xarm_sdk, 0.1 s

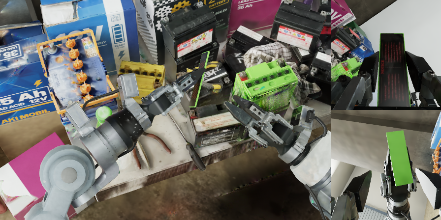R 542 -117 319, 67 67 32, 37 8 -93, 61. L 609 -65 335, 45 -88 11, -51 -16 85, 34. Camera 116 100 1108, 48 -10 -87, -21 -98 0
right.set_servo_cartesian([542.2, -116.8, 318.8, -70.8, -11.2, -49.1])
right.set_gripper_position(508)
left.set_servo_cartesian([608.6, -64.9, 334.8, 82.5, -31.4, 31.0])
left.set_gripper_position(286)

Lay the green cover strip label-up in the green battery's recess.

right.set_servo_cartesian([513.9, -137.0, 319.0, -70.7, -11.1, -49.1])
right.set_gripper_position(511)
left.set_servo_cartesian([614.6, -71.3, 331.1, 87.7, -39.6, 24.5])
left.set_gripper_position(0)
